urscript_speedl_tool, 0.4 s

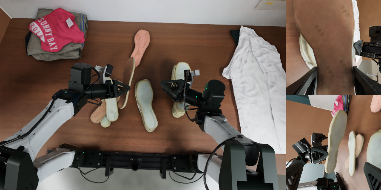R 86 626 241, -90 12 42, 19 97 12, 94. L -80 653 242, 82 52 26, 56 -81 -15, 55. Camera 810, 0 95 31, 100 0 0

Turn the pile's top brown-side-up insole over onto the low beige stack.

speedl(in_tool([0.017, -0.062, 0.007, 0.22, 0.07, 0.06]), a=5) # right
rq_move(4) # right
speedl(in_tool([0.077, 0.088, 0.072, -0.83, 0.31, -0.47]), a=5) # left
rq_move(125) # left
